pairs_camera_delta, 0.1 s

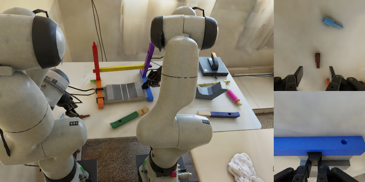R 55 -37 1218, -74 55 39, 20 73 -65, 17. L -318 107 1025, 29 54 79, -36 -71 61, 58. Camera 922, 7 -67 -74

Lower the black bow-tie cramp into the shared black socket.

R: position x=+0 y=+1 z=+1 rotation rx=+0.0 ry=+0.3 rz=+0.4 grip=+20 | L: position x=+0 y=+0 z=+0 grip=+1
